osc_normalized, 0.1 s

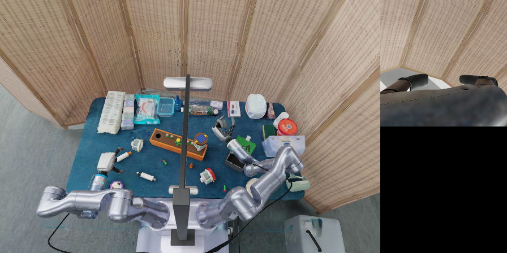R 495 -227 305, 88 -47 11, 47 76 -46, 47, tips -14 93 126, -23 137 135, -28 82 85, -45 82 78, -63 85 73. L 287 335 177, 35 -60 -72, 93 12 36, 103, tips 0 65 143, 9 159 147, 16 84 79, 34 89 74, 51 88 66. Camera -188 -7 1331, 52 -1 -85, 2 -100 3

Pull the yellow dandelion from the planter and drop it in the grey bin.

[0.040, 0.072, 0.026, 0.024, 0.007, 0.024, 0.13, 0.000, 0.000, 0.000, 0.000, 0.000, 0.000, 0.000, 0.000, 0.000, 0.000, 0.000, 0.000, 0.000, 0.000, 0.000, 0.000, 0.000, 0.000, 0.000, 0.000, 0.000, -0.99, 0.000, 0.000, 0.000, 0.000, 0.000, 0.000, 0.000, 0.000, 0.000, 0.000, 0.000, 0.000, 0.000, 0.000, 0.000]
